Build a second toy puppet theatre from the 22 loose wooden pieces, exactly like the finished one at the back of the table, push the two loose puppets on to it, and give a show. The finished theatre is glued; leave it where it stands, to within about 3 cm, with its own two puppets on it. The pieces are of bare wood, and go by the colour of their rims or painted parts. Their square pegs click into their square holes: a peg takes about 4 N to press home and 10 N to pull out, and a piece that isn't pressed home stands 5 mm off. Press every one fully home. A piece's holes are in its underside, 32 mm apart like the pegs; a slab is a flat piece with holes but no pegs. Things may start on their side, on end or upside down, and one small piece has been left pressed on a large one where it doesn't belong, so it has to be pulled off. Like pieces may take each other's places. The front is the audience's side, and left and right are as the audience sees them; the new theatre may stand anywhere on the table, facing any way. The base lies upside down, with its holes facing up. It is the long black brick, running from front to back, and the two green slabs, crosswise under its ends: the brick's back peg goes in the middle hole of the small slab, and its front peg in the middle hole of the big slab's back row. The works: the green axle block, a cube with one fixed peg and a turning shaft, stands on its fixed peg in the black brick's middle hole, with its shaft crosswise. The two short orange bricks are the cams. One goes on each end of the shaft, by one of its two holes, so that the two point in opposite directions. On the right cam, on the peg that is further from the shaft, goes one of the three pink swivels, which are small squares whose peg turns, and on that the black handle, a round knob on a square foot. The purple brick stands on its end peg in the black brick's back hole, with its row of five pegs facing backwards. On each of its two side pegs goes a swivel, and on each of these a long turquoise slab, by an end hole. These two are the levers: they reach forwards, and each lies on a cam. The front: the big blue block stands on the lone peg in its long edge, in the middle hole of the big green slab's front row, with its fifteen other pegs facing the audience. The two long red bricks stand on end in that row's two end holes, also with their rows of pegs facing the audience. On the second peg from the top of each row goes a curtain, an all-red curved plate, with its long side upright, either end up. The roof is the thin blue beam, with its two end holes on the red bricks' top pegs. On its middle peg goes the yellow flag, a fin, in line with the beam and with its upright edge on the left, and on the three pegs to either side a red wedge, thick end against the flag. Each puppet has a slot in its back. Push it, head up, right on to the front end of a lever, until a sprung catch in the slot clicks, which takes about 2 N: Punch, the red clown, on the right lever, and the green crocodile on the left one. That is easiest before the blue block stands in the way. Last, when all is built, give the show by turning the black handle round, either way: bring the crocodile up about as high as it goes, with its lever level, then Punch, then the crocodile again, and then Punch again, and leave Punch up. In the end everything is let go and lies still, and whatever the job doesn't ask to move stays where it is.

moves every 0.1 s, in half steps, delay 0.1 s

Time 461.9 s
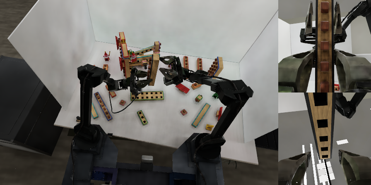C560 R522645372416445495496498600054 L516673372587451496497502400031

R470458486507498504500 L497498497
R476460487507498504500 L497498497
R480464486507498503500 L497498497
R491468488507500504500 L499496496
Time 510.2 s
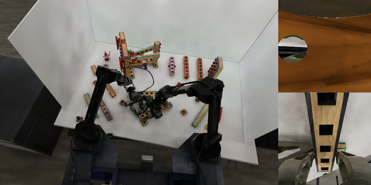C560 R508741346454585475456502590042 L503745348534548419591505541031

R503504497 L498506500
R503504497 L498504500
R507490503 L498506500
R509480504 L499504502
R510470508 L499504502
R508468508 L498504500
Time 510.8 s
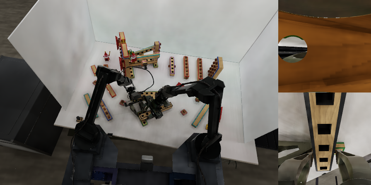C560 R509740345455586475455503589042 L503745348534548419591505541031

R507466513499504502500 L498504500
R506464519 L498506500
R505462521501504504500 L496504501
R502460526501502506500 L498504500
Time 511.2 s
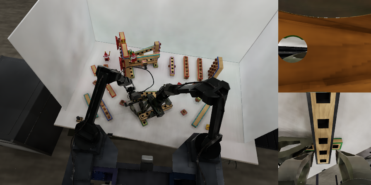C560 R510735346455585474456504589042 L503745348534548419591505541031

R501468522 L498506500
R502468526501504504511 L498504500
R505468530499504504511
R501462533499504506506 L496504501
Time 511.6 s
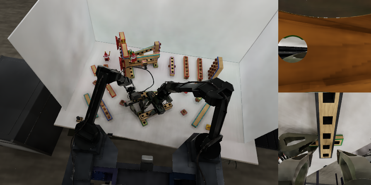C560 R511731348453584473455504589049 L503745348534548419591505541031

R504462534499504506500 L498506500
R504462536499504506500
R506464534499504506500 L499504502
R502468528499504506500 L498504500
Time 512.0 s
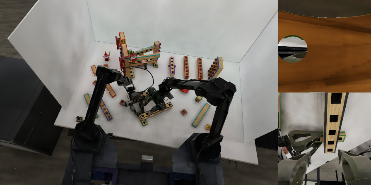C560 R512727352451583472456504590052 L503745348534548419591505541031

R504466528501504506500 L498504500
R509466531501502506500 L498504500
R510464533499504506500 L498506500
R510464533499502506500 L498504499
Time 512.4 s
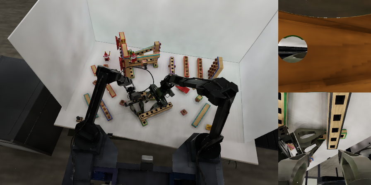C560 R513723355449581471456505590052 L503745348534548419591505541031

R510462535501504506500
R509462531499502504500
R510462535499504506500 L498504499
R509466531501504506500 L498504500
